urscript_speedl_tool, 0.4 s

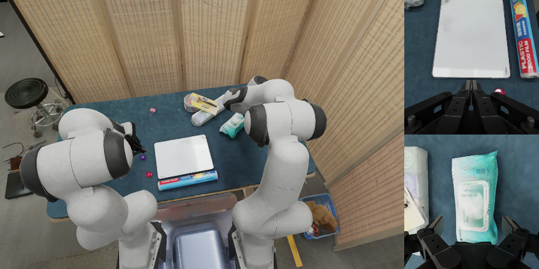R 210 1032 794, -15 98 15, 71 22 -67, 85. L -283 1002 565, 49 86 10, 21 0 -98, 1. Camera 1140, 1 84 55, 100 -1 0

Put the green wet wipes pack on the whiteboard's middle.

speedl(in_tool([0.013, 0.000, 0.004, 0.01, 0.01, -0.02]), a=5) # right
rq_move(0) # right
speedl(in_tool([0.000, 0.000, 0.000, 0.00, 0.00, 0.00]), a=5) # left
rq_move(255) # left
